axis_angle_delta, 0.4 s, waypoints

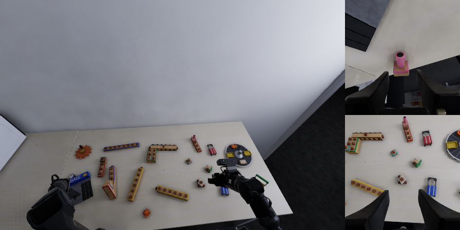R 223 -241 269, 51 14 -85, 8 -99 -12, 48. L 103 555 52, -50 23 -84, -43 -90 1, 47. Camera -40 7 971, 69 -4 -72, -3 -100 2

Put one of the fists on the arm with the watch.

right position: 0.0 0.0 0.0; rotation: -0.99 -0.08 -0.08 0.1; gripper: 4.9
left position: -1.6 0.9 -2.6; rotation: 0.96 0.09 0.27 1.0; gripper: 4.7
